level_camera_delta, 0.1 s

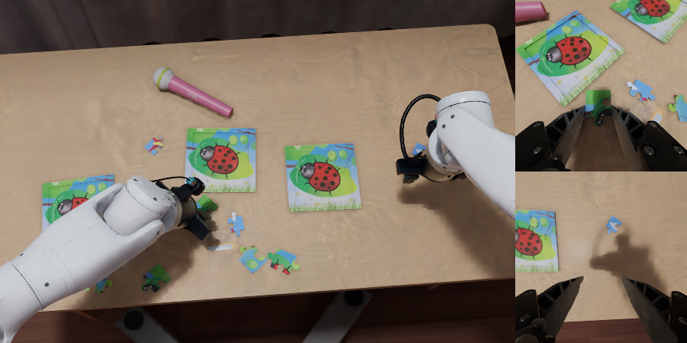R 319 988 381, 6 100 7, 100 -7 5, 57. L -119 1079 347, 30 90 32, 72 0 -69, 39. Camera 1091, 0 93 37, 100 0 0

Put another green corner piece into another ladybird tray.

R500500500500500500501 L500493499499500500496
